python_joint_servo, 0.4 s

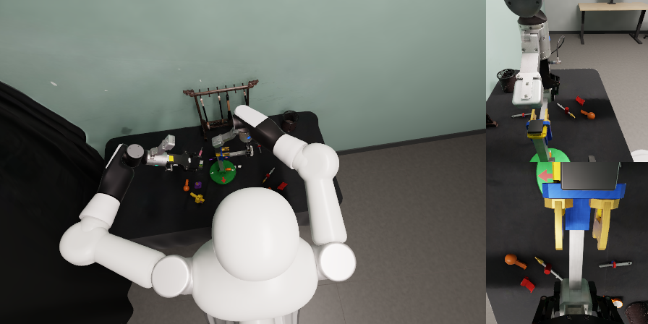R joints 109 -2 -128 -47 47 36 75, 523 -35 202, 0 -4 -100, 100 6 0, 36. L joints -100 63 110 -80 -67 -2 -69, 448 186 287, 3 -87 -49, -100 -4 0, 44. Camera -40 21 1267, 43 -2 -90, -10 -99 -2
right.servo_j([1.901, -0.035, -2.239, -0.829, 0.812, 0.625, 1.310])
right.gripper.move(0.036)
left.servo_j([-1.744, 1.105, 1.919, -1.398, -1.175, -0.026, -1.210])
left.gripper.move(0.044)

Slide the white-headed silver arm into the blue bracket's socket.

right.servo_j([1.896, -0.055, -2.244, -0.807, 0.811, 0.636, 1.321])
right.gripper.move(0.000)
left.gripper.move(0.045)
